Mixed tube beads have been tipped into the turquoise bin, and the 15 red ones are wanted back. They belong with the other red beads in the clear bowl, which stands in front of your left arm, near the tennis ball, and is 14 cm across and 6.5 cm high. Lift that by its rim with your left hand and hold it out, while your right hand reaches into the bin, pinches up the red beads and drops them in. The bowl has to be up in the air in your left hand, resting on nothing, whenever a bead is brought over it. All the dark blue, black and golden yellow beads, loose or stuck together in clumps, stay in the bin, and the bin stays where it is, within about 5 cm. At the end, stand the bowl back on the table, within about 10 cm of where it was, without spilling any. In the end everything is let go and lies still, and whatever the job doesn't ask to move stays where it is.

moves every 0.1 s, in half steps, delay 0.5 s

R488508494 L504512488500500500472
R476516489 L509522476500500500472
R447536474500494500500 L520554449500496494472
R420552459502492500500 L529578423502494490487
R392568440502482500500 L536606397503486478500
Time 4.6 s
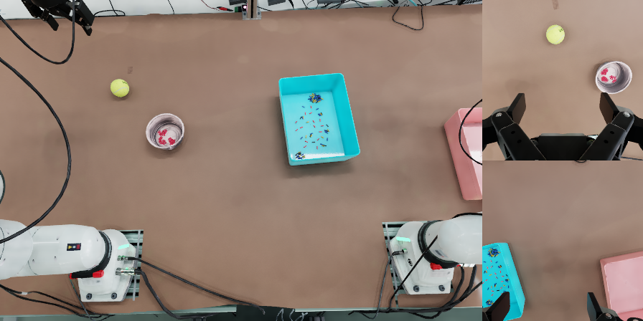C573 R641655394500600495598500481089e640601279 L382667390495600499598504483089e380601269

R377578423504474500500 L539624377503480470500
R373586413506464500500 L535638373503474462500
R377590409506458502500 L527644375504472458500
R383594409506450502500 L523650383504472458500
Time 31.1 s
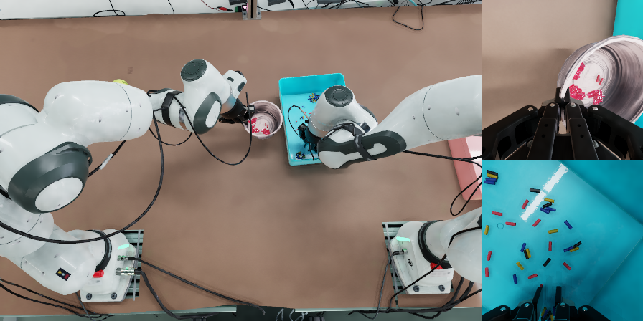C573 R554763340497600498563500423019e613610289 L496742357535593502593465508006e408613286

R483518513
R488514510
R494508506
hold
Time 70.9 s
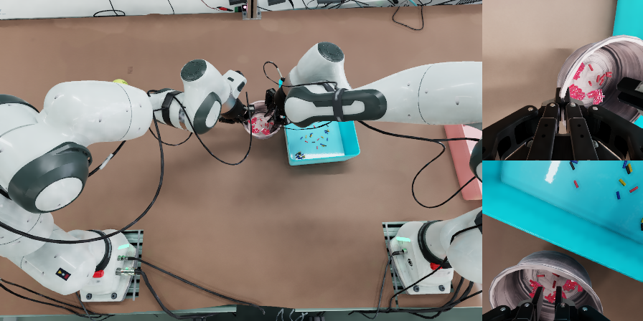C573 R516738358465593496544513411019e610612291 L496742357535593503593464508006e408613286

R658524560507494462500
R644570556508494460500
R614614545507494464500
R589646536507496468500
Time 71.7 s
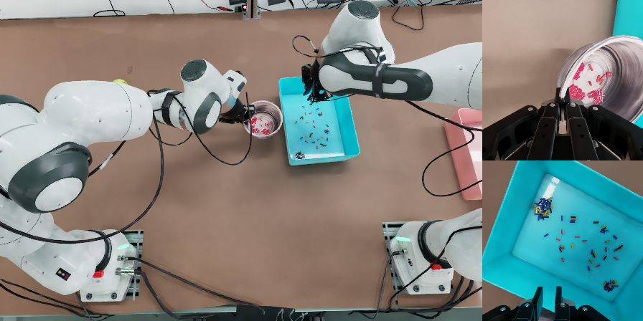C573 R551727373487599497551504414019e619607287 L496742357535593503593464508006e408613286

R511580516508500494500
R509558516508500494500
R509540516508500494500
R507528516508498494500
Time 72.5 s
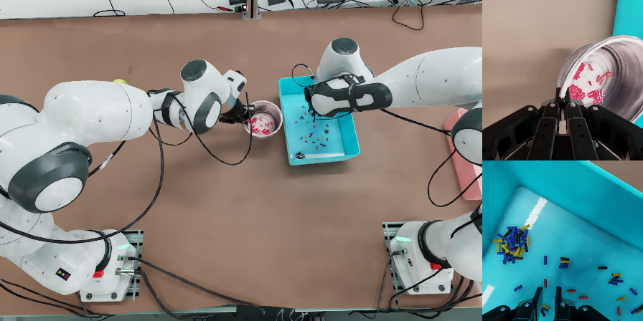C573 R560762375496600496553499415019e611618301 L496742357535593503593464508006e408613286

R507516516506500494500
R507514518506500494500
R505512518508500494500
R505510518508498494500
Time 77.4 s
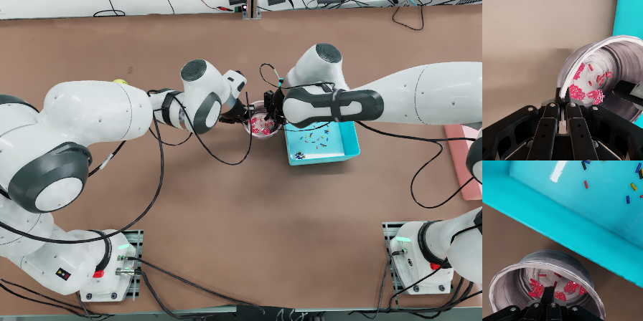C573 R514740359465593497550516415002e609613292 L496742357535593503593464508006e408613286

R504504496
R504502498
hold
hold
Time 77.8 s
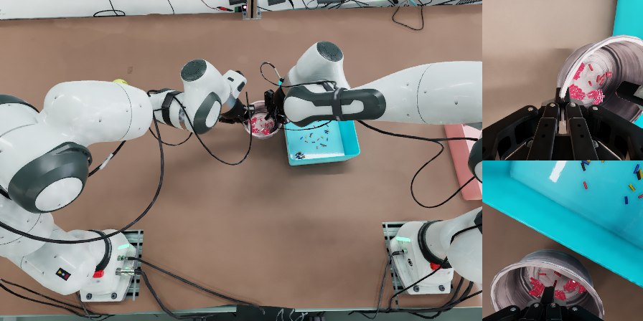C573 R515739359465593496550516415002e609613292 L496742357535593503593464508006e408613286

hold
hold
hold
hold
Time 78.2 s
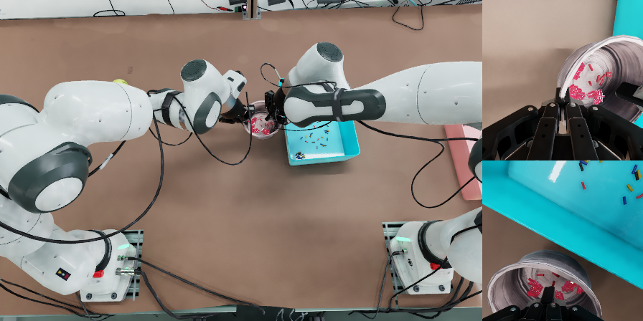C573 R515739358465594496551515415002e609613292 L496742357535593503593464508006e408613286

hold
R500500502500502500520
R498500502500502500520
R506486504500500500520
R514474505500500498508
R538442513502498490500
R563416516503496480500
R597410526503494466500
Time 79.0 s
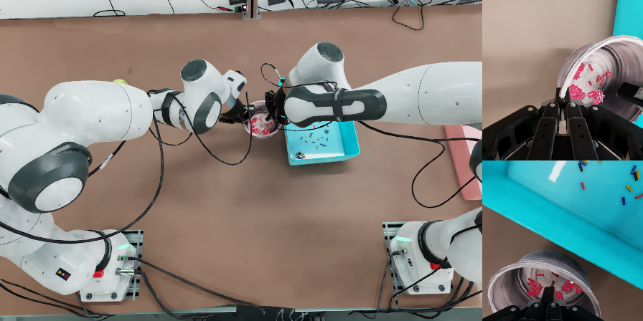C573 R515739358465594496551516415008e609613291 L496742357535593503593464508006e408613286

R617414535506494456500
R619462539506496452500
R610512542508496454500
R587586537505498462500
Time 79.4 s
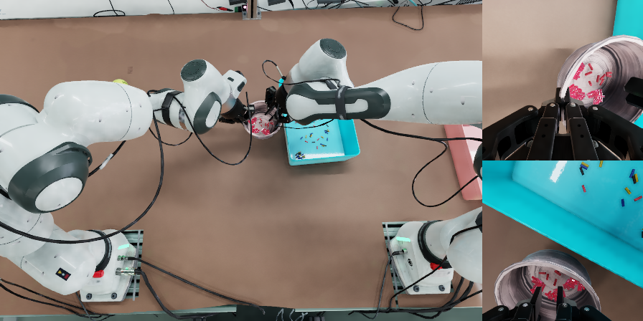C573 R517735359465594496551516415022e611611290 L496742357535593503593464508006e408613286

R569638535505498468500
R545668528505500478500
R527678527505500484500
R511660524504500488500
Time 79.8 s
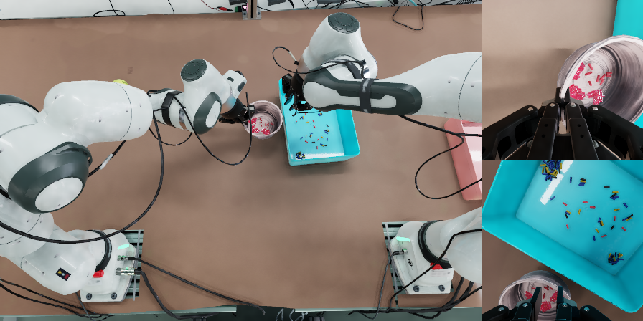C573 R534723363483598497557507418022e617607285 L496742357535593503593464508006e408613286

R505636522504500490500
R499602522506500492500
R497578524506500494500
R495556524506498494500
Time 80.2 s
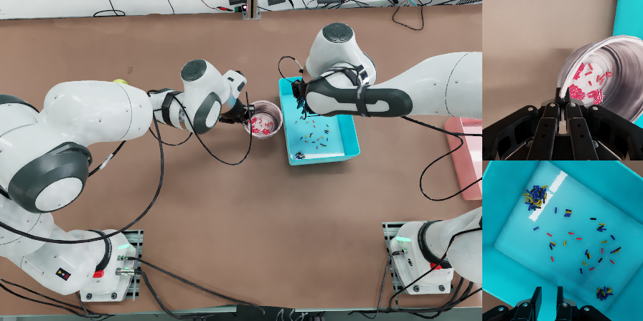C573 R545739365494600497559501419022e614609289 L496742357535593503593464508006e408613286

R495542522506498494500
R495534522506498492500
R495530522506498492500
R495528522506498492500
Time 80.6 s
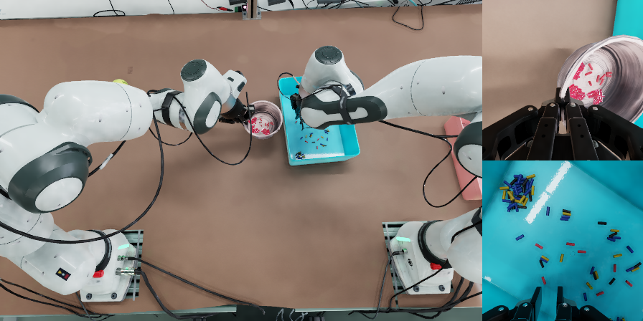C573 R547758365496600497558500419022e608616297 L496742357535593503593464508006e408613286

R495528524506498494500
R495526524506500494500
R495526524506500494500
R495522522504500494500
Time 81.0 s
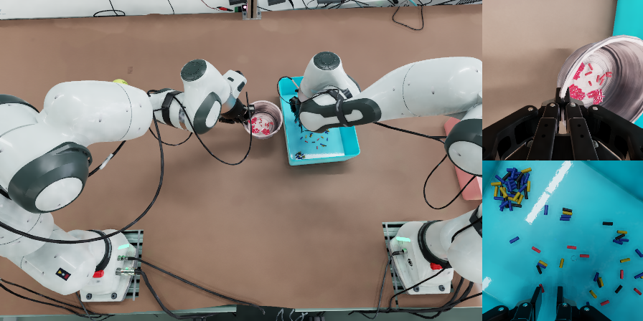C573 R547763365496600497558500419022e607619299 L496742357535593503593464508006e408613286

R495520522504500494500
R495518522504498494500
R495518522504498494500
R495518520504500494500
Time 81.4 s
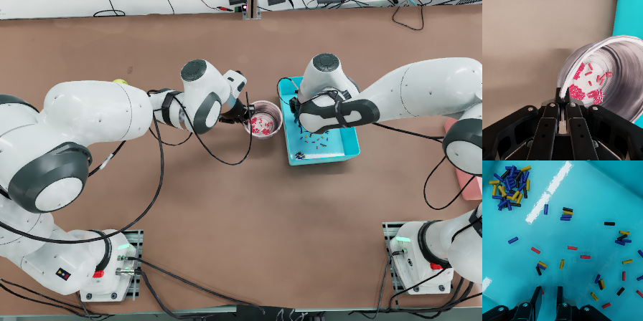C573 R547764365496600497558500419022e606619299 L496742357535593503593464508006e408613286

R495514514
R496508506
hold
R500500500
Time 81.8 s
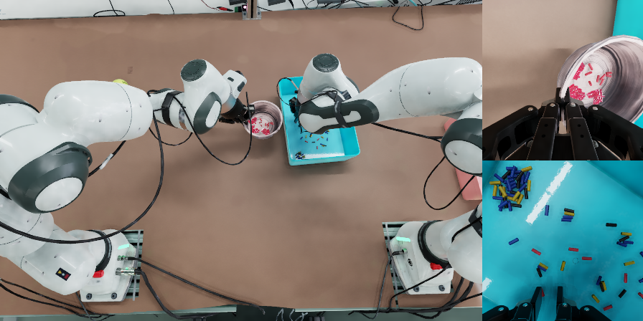C573 R547765366496600498559500419022e606620300 L496742357535593503593464508006e408613286

hold
hold
hold
hold
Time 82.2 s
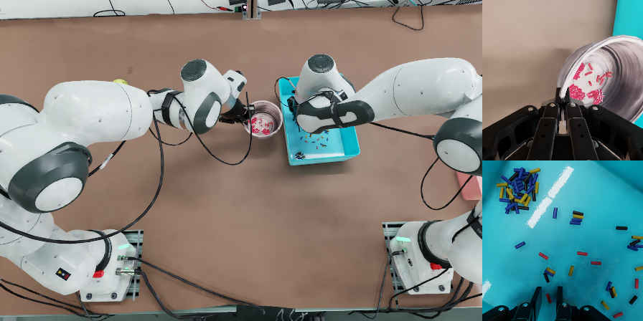C573 R546766368498600499559500419022e604622301 L496742357535593503593464508006e408613286

hold
R502500496500500500478
R502502496500500500478
R502500496498500500479
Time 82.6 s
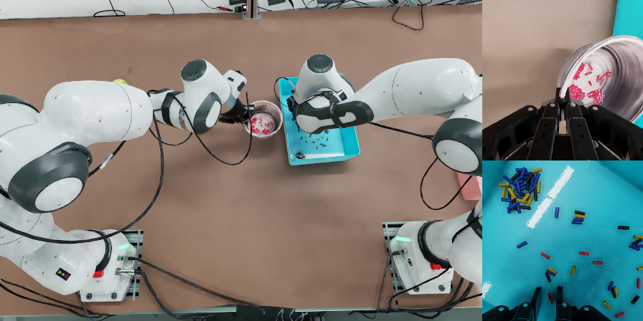C573 R546767368498600500559501419022e604622301 L496742357535593503593464508006e408613286

R502500496498500500494
R504484496
R504470496
R502430496
R500392496
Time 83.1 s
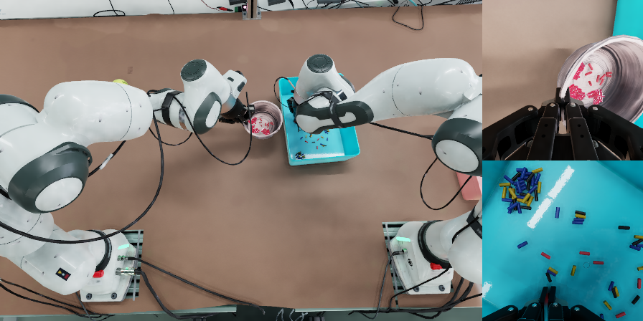C573 R546767368498600500559501419004e604622301 L496742357535593503593464508006e408613286

R492346494500500504498
R486316489
R469308477499500516498
R453312468497500526498
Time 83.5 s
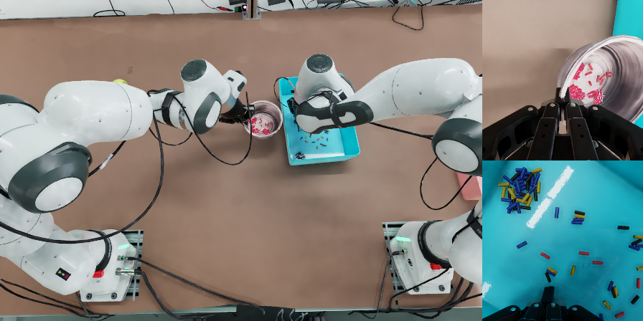C573 R546766368499600499559500419002e604621300 L496742357535593503593464508006e408613286

R426354455495500536498
R412394449492498540498
R400462444492496542498
R392516444494496542498
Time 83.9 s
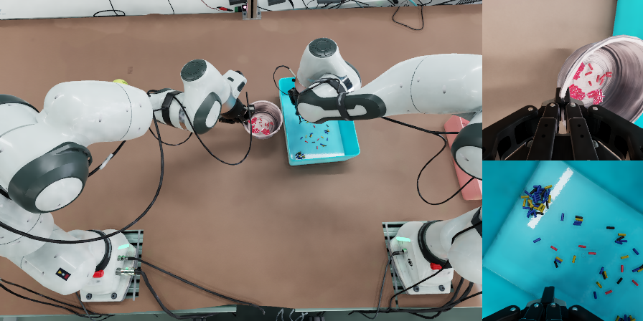C573 R544749370499600500559501419002e609615295 L496742357535593503593464508006e408613286

R406554454497496536498
R421574465497498530498
R447566482497498520498
R464550493497498514498
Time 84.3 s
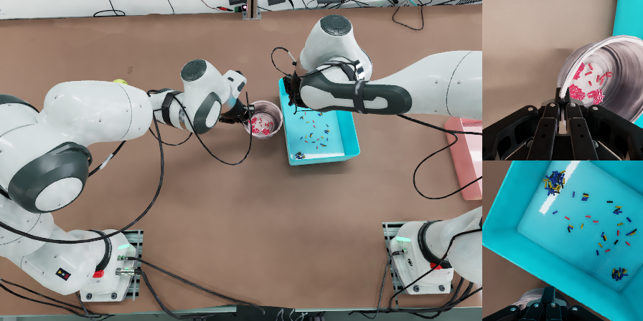C573 R533727366484599499557508418002e614609287 L496742357535593503593464508006e408613286

R478522501500498510498
R484500503500498510498
R484486505500498510498
R486482505500498510498
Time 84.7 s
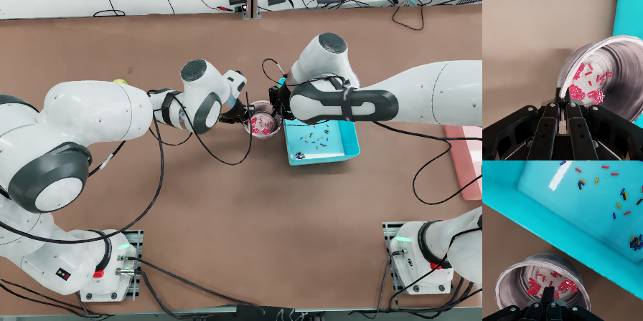C573 R519734358470595497556515418002e611610288 L496742357535593503593464508006e408613286

R486482505500498510498
R486484503500498510498
R490486504500498508498
R494492502
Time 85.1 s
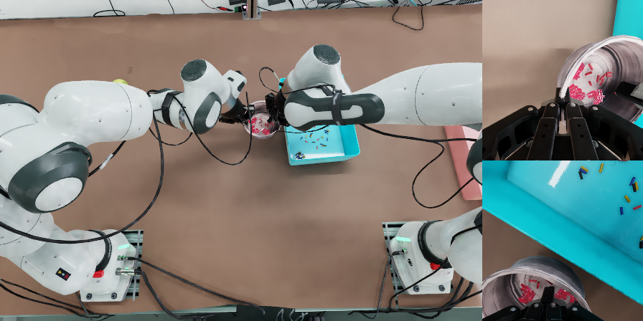C573 R517741357469595496556515418002e609613291 L496742357535593503593464508006e408613286

R498494500
hold
hold
hold
